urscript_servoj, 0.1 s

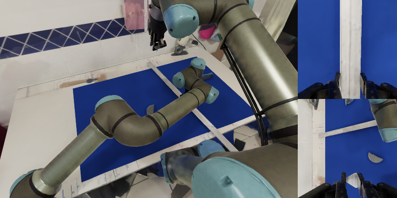R joints 80 -113 95 -98 -88 -98, 429 -249 486, 41 -4 -91, -91 -1 -41, 23. L joints 17 -23 27 -95 -90 -79, 391 -483 46, 1 0 -100, -13 99 0, 38. Camera -119 -8 821, 61 -24 -75, -38 -93 -1
servoj([1.4034, -1.9717, 1.6655, -1.7079, -1.5440, -1.7161]) # right
rq_move(188) # right
servoj([0.3032, -0.3948, 0.4683, -1.6532, -1.5682, -1.3875]) # left
rq_move(145) # left

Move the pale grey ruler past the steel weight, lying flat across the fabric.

rq_move(255) # right
servoj([0.2971, -0.3800, 0.4641, -1.6659, -1.5690, -1.2986]) # left
rq_move(255) # left
